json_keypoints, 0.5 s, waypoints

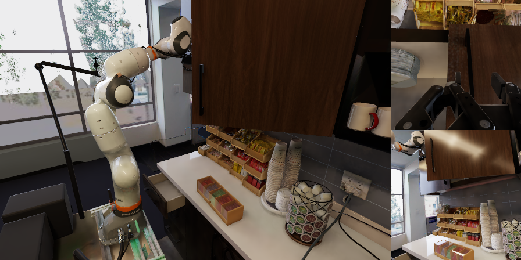R 583 161 820, 70 6 -71, -9 100 0, 49. Camera -129 -869 929, 46 81 -36, 87 -50 0
{"arm": {"points": [499.0, 153.5, 905.4, 585.6, 126.7, 819.6, 579.7, 195.3, 819.9]}}

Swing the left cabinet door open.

{"arm": {"points": [571.7, 165.8, 905.8, 659.3, 137.8, 821.4, 654.2, 205.9, 821.1]}}
